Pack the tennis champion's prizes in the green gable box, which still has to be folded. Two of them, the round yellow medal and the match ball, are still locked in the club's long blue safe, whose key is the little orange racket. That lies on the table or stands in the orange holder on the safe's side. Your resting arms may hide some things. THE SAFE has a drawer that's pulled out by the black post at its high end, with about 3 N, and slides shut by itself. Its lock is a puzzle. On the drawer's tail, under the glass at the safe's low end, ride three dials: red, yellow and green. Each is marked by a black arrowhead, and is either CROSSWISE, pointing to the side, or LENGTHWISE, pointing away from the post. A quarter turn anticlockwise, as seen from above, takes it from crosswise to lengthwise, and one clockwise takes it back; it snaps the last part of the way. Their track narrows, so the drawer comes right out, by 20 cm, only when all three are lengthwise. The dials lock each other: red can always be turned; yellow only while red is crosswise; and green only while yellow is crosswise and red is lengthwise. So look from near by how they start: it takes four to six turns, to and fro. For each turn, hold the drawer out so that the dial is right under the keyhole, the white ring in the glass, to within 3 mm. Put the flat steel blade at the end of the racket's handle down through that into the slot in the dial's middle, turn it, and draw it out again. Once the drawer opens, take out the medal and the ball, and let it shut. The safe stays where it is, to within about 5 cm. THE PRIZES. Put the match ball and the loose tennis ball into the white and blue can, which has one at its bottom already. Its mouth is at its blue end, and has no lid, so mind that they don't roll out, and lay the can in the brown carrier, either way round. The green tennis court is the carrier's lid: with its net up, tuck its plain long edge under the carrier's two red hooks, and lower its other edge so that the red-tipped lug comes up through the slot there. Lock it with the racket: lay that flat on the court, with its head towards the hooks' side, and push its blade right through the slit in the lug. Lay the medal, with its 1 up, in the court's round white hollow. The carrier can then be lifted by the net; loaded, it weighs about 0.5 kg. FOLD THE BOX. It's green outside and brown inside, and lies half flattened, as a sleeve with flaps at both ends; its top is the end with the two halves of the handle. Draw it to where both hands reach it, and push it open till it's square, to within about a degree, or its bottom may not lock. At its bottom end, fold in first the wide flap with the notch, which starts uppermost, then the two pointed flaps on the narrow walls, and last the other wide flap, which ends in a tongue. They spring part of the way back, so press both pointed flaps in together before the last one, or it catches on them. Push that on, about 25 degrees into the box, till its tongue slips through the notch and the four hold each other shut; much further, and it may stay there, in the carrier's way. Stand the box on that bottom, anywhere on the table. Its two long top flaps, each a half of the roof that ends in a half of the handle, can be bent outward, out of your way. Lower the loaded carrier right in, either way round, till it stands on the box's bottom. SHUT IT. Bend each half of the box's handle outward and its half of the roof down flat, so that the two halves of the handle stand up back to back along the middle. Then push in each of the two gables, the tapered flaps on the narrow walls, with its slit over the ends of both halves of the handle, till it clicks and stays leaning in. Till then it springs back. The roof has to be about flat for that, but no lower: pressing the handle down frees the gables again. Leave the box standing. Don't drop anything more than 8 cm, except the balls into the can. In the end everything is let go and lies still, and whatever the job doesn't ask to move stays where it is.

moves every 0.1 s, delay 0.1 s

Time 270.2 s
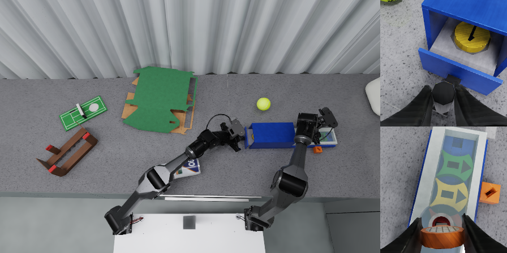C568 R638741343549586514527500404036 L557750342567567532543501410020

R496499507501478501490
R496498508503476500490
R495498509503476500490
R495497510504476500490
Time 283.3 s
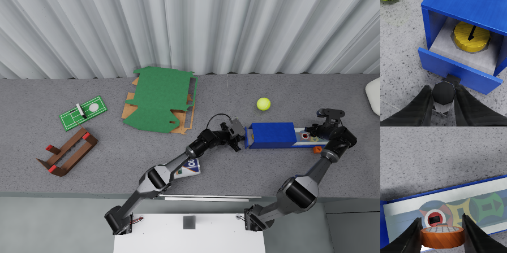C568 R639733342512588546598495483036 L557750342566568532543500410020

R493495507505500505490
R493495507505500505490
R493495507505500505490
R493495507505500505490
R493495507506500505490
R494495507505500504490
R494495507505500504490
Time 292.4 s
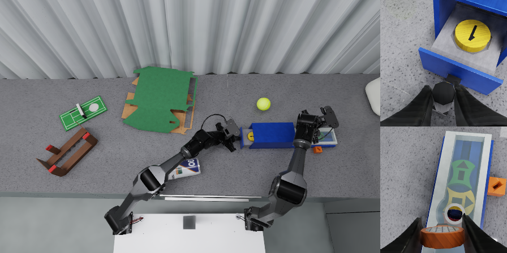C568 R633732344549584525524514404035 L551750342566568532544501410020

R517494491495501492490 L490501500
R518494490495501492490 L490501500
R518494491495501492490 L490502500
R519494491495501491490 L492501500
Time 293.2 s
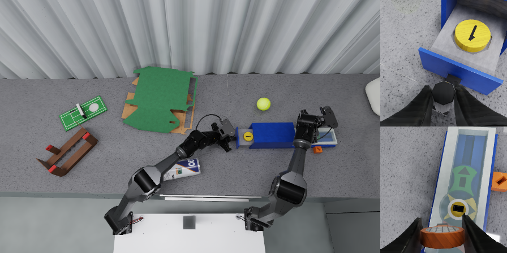C568 R632732345547584526523516404035 L546750342566568532544501410020

R520494489494501491490
R521494489494502490490
R521494488494502490490
R521494488494502490490
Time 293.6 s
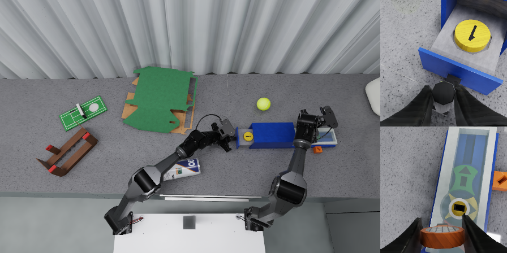C568 R632732345547584526523517404035 L546750342566568532543500410020

R521494489493501490490
R521494489493501490490
R521494488493501490490
R521494488494501490490
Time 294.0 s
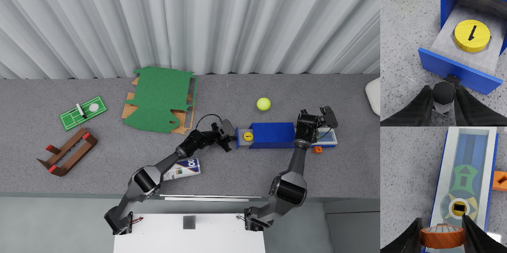C568 R632732345547584526523517404035 L546750342567567532543500410020

R521494489494501490490
R500500500500500500490 L500500500
hold
R505499498
R514497493496501493490
R518496491495501491490
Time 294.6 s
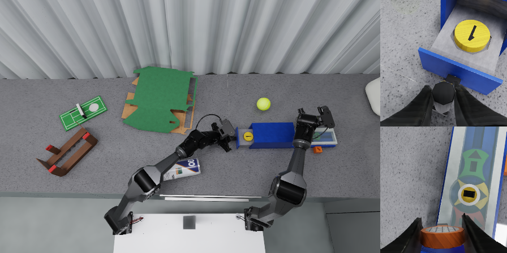C568 R627733347540587530522522405035 L546750342567567532543500410020

R519495491495501491490
R519496491495501491490
R514497493496500493490
R506499497498500497490
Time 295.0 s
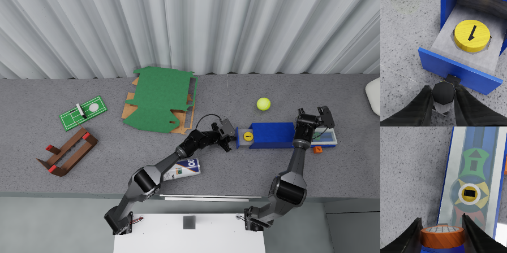C568 R627733347540587530522523405035 L546750342567567532543500410020

R502500499499500499490
R507499497498500497490
R512498494497500494490
R516497493496501492490
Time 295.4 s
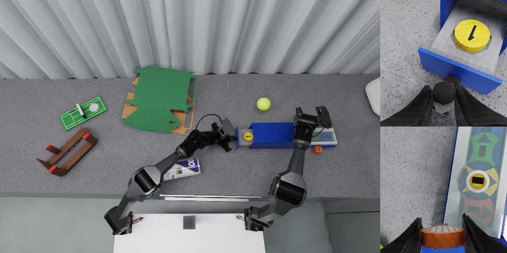C568 R623734349534588533521527406035 L546750342567568532543500410020

R517497492496501492490
R517497492496501492490
R517497492496500492490
R517497492495500492490
R517497492495500492490
R517498492495501492490
R517498492495501492490
R517498492496501492490
R517498492495500492490
R518498492495500492490
R517498492495500492490
R517498492495501492490
R517498492495501492490
R517498492495501492490
R517498492495500492490
R517498492495500492490
R516498492496501492490
R516498492496501492490
R516498493496501492490
R516498492495500492490
R516498492495500492490
R516498492495500492490
R516498492496500492490
R516498492496500492490
R516498492495500492490
R516498492495500492490
R516498492495501493490
R516499492495500493490
R524496488493501489490
R530495485491501486490
R534494483491501484490
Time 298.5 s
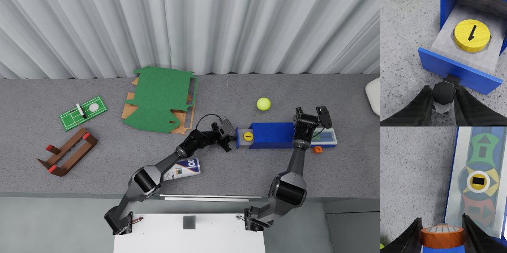C568 R624734348536587533521527406035 L546750342566568532543500410020

R530495485491501486490
R529495485491501487490
R529496485492501487490
R530496484491501487490
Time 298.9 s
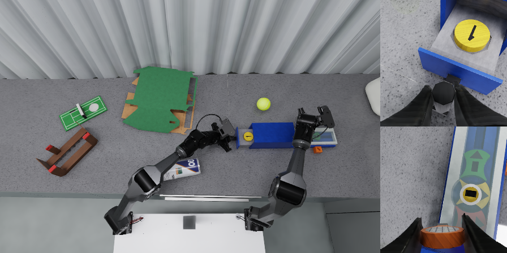C568 R627732347541586531522523405035 L546750342566568532543500410020

R530496484491502487490
R529496484491501487490
R529496484491501487490
R528497485492501488490
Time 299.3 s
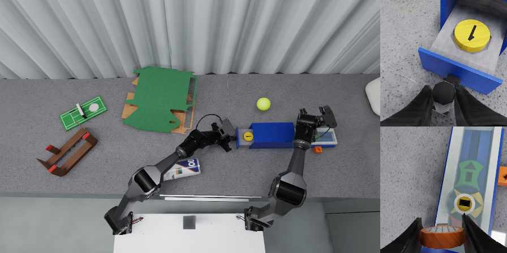C568 R630732346546584528523520405035 L546750342566568532543500410020

R525497486492501489490
R523498488493501490490
R521498489493501491490
R520498489493501491490
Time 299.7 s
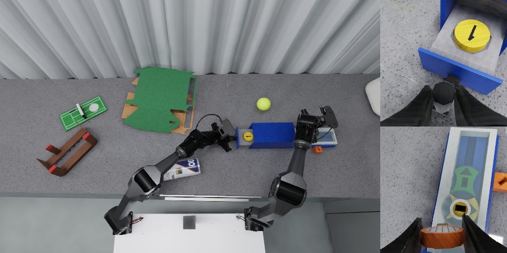C568 R632731345548584527523518404035 L546750342566568532543500410020

R520498489493501491490
R520498489493501491490
R520498489493501491490
R520498489493501491490
R518498490494501492490
R514499492495501494490
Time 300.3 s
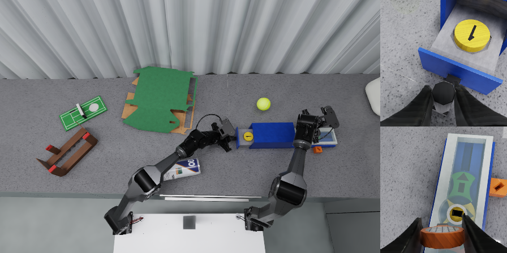C568 R634731344551582526524515404035 L546750342566568532543500410020

R509500494497501496490
R507500495497500497490
R507499496497500497490
R507498496498500497490
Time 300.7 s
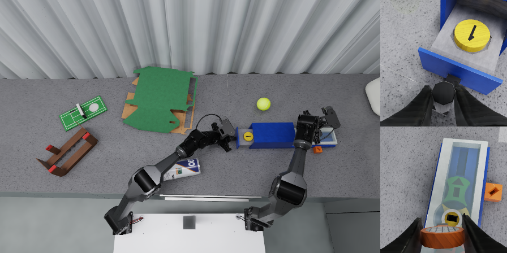C568 R635731343552582524524513404035 L546750342566568532543500410020

R506498497498500497490
R506498497498501497490
R506498497498500497490
R506498497498500497490
R506498497498500497490
R506498497498501497490
R506498497498501497490
R505498497
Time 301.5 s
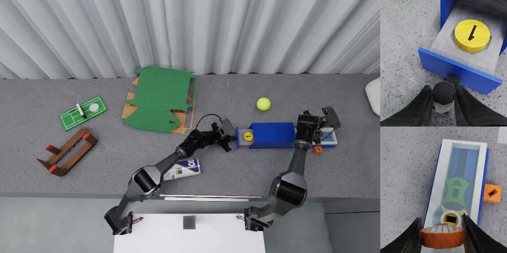C568 R636731343552582524524512404035 L546750342566568532543500410020

R504498498
R504498498
R503499498
R503498498
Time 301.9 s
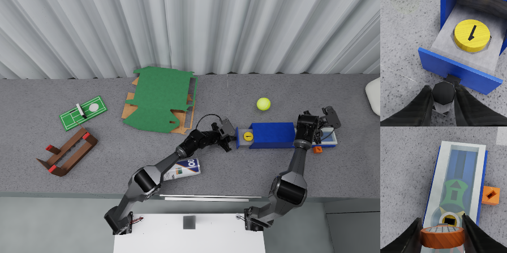C568 R636731343553581523524512404035 L546750342566568532543500410020

R503498498
R502498498
R502498498
R502498498
R503498498
R503498498
R502499498
R502499498
R502499499
R502499499
R502499499
R504507498497501501490
R506513497494501502490
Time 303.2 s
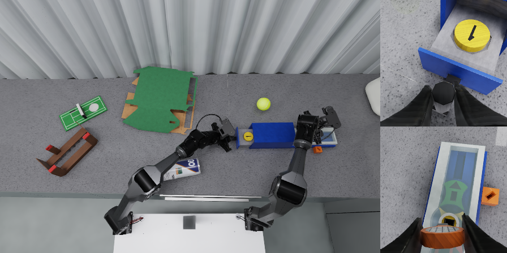C568 R636731343553581523524511404035 L546750342566568532543500410020

R506513497494501502490
R504512498495500502490
R503510500496500502490
R502509500497500502490
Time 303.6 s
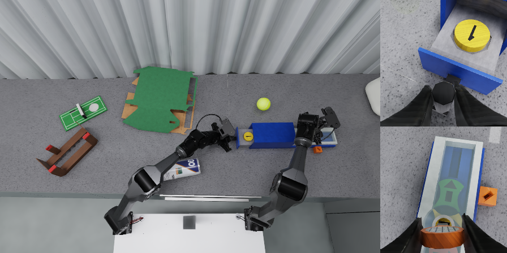C568 R638736342552583518524506403035 L546750342566568532543500410020

R501507500
R500506500
R500506500498501501490
R500508500
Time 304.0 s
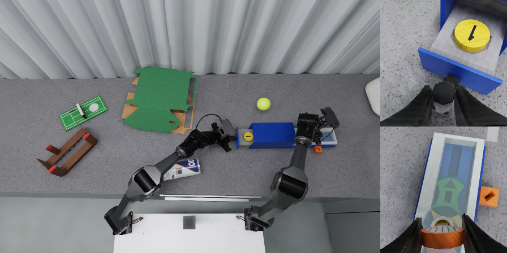C568 R639739343551584516524504403035 L546750342566568532543500410020

R500510501498500502490
R500509501
R501508500
R500507500
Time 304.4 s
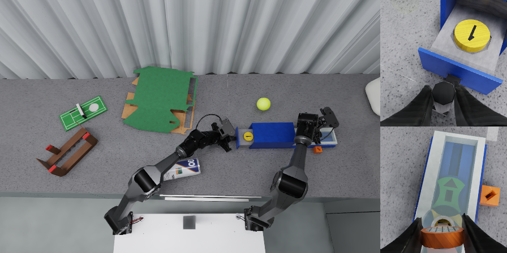C568 R639739343551585516524503403035 L546750342566568532543500410020

R501507500
R501507500
R500506500
hold
hold
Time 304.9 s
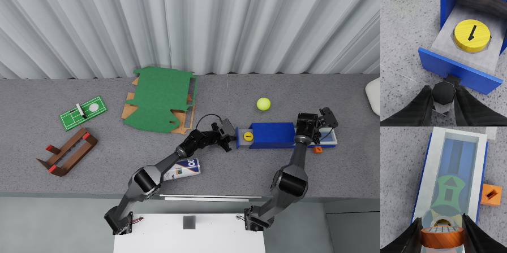C568 R639741343550585514524502403035 L546750342566568532543500410020

hold
R500501502499493501490
R499501504498486501490
R499501505498480500490
R498501506500478500490
R498500507502477500490
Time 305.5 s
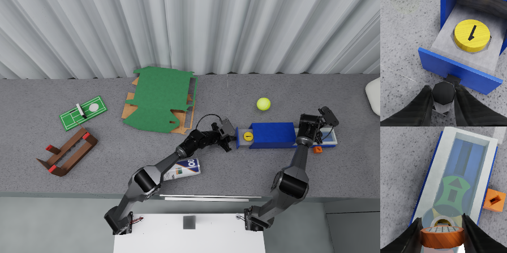C568 R639741344547586519538500407035 L546750342566568532543500410020

R498499508503477500490
R497499508503477500490
R497499509504477499490
R497498510504477499490
